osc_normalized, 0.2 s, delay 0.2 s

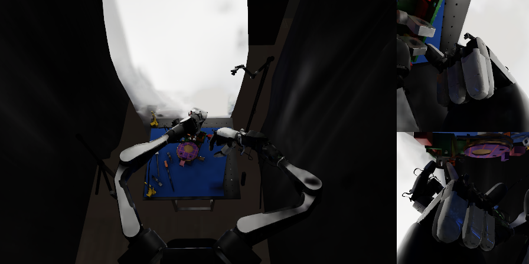R 396 -99 168, -53 83 -19, -85 -53 6, 22, tips 47 98 66, 49 50 71, 27 75 4, 40 74 -11, 54 71 -26. L 550 -20 118, -24 -38 -89, 94 -33 -12, 21, tips 30 -98 70, 28 -53 73, 13 -73 13, 26 -76 -3, 41 -77 -15. Camera -139 -24 1206, 53 0 -85, 0 -100 0

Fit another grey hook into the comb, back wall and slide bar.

[0.000, 0.000, 0.000, 0.000, 0.000, 0.000, 0.43, 0.000, 0.000, 0.000, 0.000, 0.000, 0.000, 0.000, 0.000, 0.000, 0.000, 0.000, 0.000, 0.000, 0.000, 0.000, 0.005, -0.001, 0.001, -0.009, -0.046, -0.009, 1.00, 0.000, 0.000, 0.000, 0.000, 0.000, 0.000, 0.000, 0.000, 0.000, 0.000, 0.000, 0.000, 0.000, 0.000, 0.000]
